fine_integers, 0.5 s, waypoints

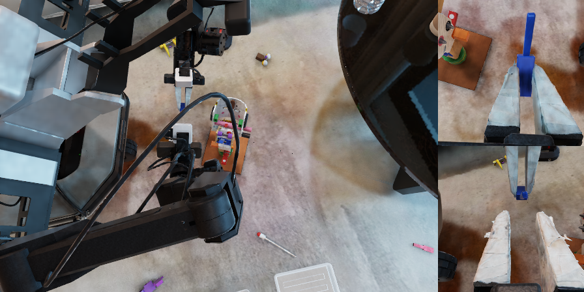R 196 -2 263, -7 95 -30, 99 3 -12, 22. L 193 87 225, -7 -72 -69, -99 -4 14, 15. Camera 298 -308 987, 0 33 -94, 100 0 0
19578,-247,26342,-14432,-13622,-9250,2153,19298,8653,22474,17908,-16206,6185,1514

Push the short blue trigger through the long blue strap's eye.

19707,28,26428,-14488,-13631,-9283,2176,19188,7529,23657,17781,-16147,6296,0
